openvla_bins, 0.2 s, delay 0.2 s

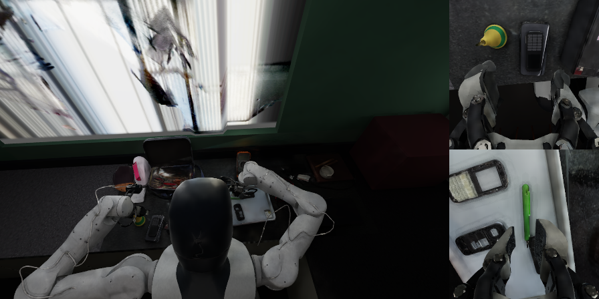R 49 260 1180, -36 58 73, 8 -76 65, 23. L -419 316 991, 2 39 92, 100 2 -3, 63. Camera 1145, -1 -65 -76

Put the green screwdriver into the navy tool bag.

129 143 146 127 128 127 56 128 128 128 128 128 128 135
